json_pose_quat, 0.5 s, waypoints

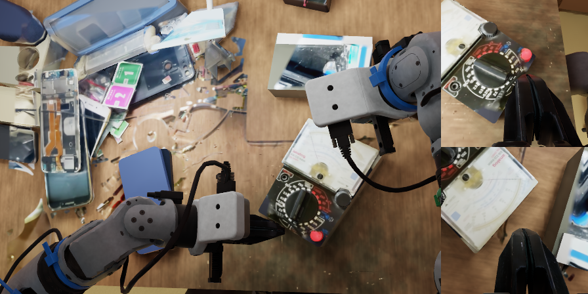R 304 -125 66, -8 52 -85, 97 25 6, 0. L 163 -35 68, 1 -79 -61, -99 -9 11, 0. Camera 153 -194 712, 16 34 -93, 6 -94 -33
{"right": {"position": [0.304, -0.125, 0.066], "rotation": [0.195, -0.582, -0.767, -0.189], "gripper": 0.000}, "left": {"position": [0.163, -0.035, 0.068], "rotation": [0.330, 0.681, -0.587, 0.289], "gripper": 0.000}}

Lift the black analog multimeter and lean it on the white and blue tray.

{"right": {"position": [0.233, -0.158, 0.063], "rotation": [0.243, -0.706, -0.611, -0.262]}, "left": {"position": [0.270, -0.032, 0.066], "rotation": [0.201, 0.586, -0.733, 0.280]}}
